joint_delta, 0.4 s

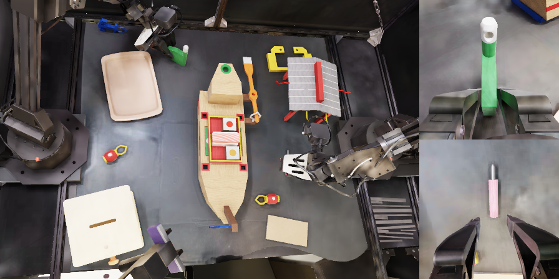R joints 22 1 37 -14 59 129, -71 -198 54, 25 -2 -97, -13 -99 -1, 33. L joints 63 31 11 125 -67 -53, 303 139 27, -39 -66 -65, -86 52 -1, 14. Camera -255 197 861, 31 -18 -93, -4 -98 18

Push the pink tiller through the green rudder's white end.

R490537526486455516501 L501500502502500496486
